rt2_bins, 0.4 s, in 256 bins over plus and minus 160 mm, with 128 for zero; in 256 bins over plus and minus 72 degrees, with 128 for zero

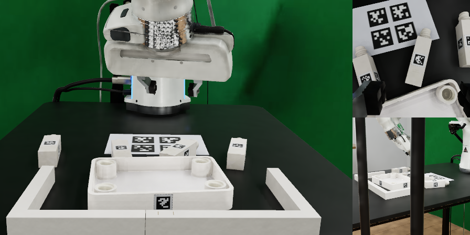R 458 -18 153, -51 19 -84, 34 94 0, 58. Camera 1151 -107 276, -96 14 -24, 13 99 3

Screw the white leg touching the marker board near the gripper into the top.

0 118 131 98 128 129 114 69
